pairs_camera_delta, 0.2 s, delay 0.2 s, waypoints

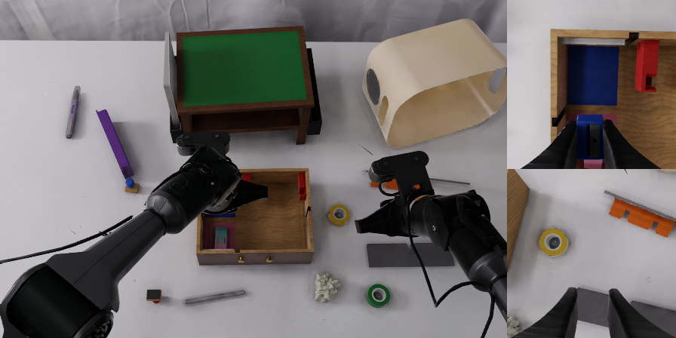R 225 71 899, -10 6 99, 97 -20 11, 22. L -62 53 944, -3 21 98, 100 -3 4, 18. Camera 972, 0 -45 -89

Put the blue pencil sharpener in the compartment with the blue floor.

R: position x=+0 y=+0 z=+0 rotation rx=+0.2 ry=+0.1 rz=-0.2 grip=+1 | L: position x=+4 y=-23 z=+27 rotation rx=+0.7 ry=+0.5 rz=-1.7 grip=-18
